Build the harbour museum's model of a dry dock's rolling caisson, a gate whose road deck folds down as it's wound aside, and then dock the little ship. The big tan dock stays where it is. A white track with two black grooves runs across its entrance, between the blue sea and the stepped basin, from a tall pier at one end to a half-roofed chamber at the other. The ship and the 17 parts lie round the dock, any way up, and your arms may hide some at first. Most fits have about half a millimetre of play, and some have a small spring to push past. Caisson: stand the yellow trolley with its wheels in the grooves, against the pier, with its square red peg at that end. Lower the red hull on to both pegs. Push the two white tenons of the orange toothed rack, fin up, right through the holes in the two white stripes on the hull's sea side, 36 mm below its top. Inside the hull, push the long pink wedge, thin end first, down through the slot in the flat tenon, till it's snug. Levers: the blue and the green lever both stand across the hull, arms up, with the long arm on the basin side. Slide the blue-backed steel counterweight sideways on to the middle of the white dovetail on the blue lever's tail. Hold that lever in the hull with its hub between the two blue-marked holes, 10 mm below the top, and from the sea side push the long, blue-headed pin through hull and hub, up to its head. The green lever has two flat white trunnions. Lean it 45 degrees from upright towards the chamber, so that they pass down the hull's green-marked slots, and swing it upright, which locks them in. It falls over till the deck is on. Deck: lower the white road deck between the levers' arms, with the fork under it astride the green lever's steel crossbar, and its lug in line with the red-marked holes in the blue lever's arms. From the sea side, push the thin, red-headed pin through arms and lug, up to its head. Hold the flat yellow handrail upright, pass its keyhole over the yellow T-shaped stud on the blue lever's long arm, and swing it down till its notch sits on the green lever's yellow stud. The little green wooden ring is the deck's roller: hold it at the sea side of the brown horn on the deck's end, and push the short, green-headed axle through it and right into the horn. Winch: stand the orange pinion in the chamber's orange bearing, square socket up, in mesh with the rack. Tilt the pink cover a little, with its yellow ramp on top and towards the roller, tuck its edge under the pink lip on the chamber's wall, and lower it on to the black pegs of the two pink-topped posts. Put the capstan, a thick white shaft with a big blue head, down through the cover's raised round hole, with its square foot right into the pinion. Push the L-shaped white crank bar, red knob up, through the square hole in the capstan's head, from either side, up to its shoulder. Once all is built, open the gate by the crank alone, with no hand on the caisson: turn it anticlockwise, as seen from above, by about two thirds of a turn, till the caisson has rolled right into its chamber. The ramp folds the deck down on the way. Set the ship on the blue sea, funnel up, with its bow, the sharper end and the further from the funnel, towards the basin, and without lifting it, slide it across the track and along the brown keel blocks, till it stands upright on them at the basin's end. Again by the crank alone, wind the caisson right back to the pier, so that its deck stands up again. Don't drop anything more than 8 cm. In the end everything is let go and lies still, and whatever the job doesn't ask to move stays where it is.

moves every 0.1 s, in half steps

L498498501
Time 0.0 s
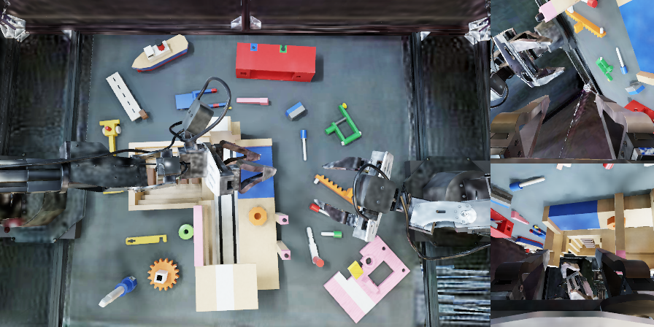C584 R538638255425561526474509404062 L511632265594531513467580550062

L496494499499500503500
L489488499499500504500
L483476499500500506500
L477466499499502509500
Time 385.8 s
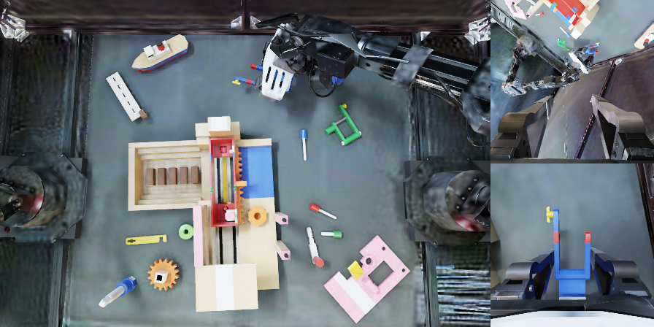C584 R511662319475596508527499596045 L434567285575564515448543574050

R502542493
R502540493
R501542491
R501540491
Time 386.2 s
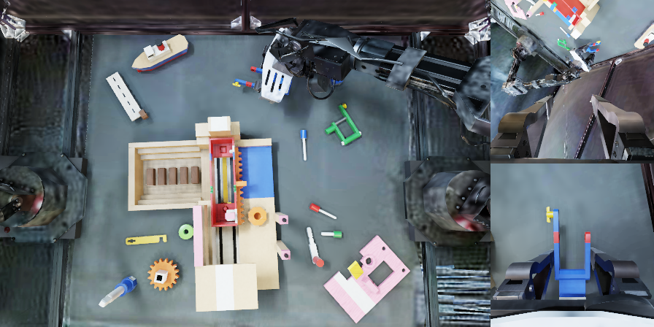C584 R511664319475596508528499596045 L434567285575564515448543574050

R501536491
R503538491
R501538491
R503534491
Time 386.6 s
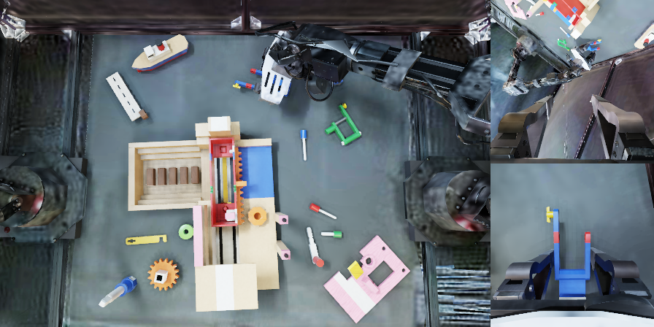C584 R511667319475596508528499596045 L434567285575564515448543574050

R503528491
R503524491
R501522491
R501522491
R501522491
R501522491
R501520491
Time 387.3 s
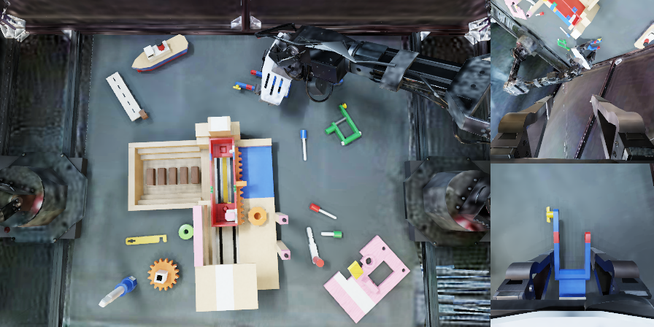C584 R511669319475597507528500596045 L434567285575564515448543574050

R502516493
R501510496
R501504496
R499504496
R501504497
hold
hold
R501504497
R501504497
R501504497
R501504497
R501504497
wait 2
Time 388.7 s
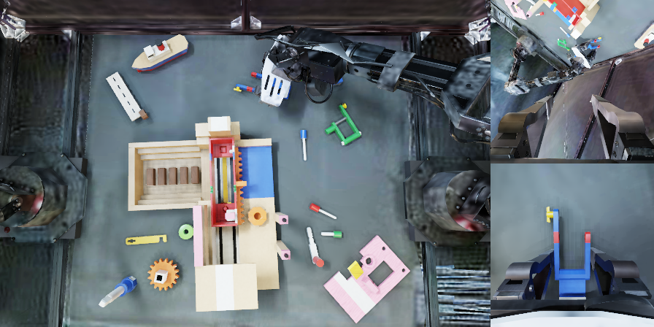C584 R511670318476597506528501596045 L434567285575564515448543574050

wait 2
R500502500
R500508500
R500510500
R498508501
R498510501
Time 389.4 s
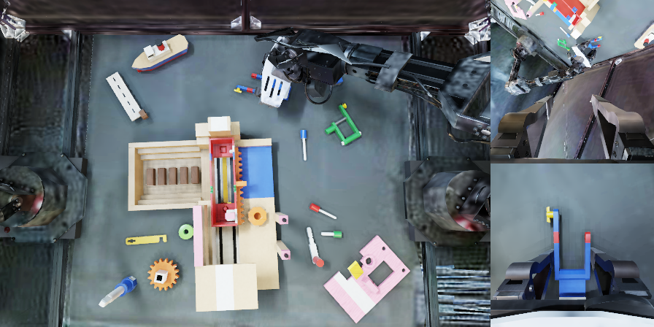C584 R511672318476597506528501596045 L434567285575564515448543574050

R500510500501498502490
R500508500
R500506500
R501506502
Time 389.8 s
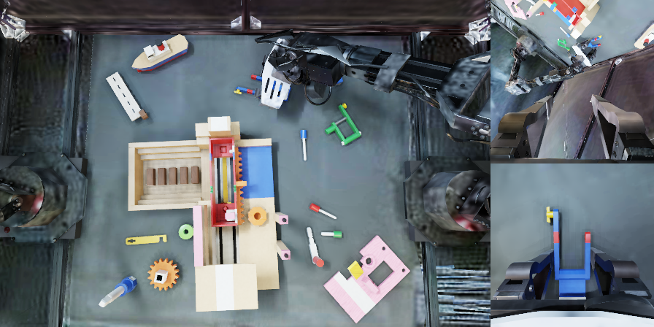C584 R511673318476597506526501596045 L434567285575564515448543574050

R501506502
R501504502
R501504502
R503504501
hold
R503504501
hold
R503504501
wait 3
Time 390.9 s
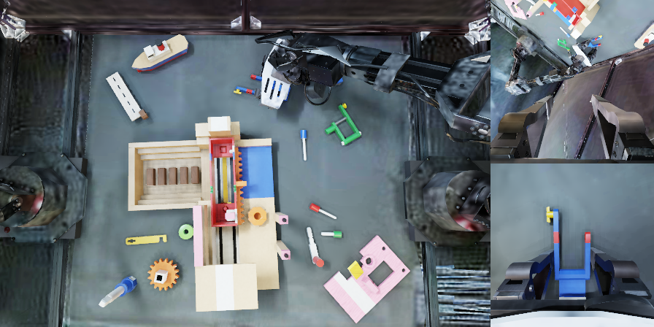C584 R511674318475597506526501596045 L434567285575564515448543574050

R500502500500500500517
R499500498500500500517
R500500500500500500514
R499496503
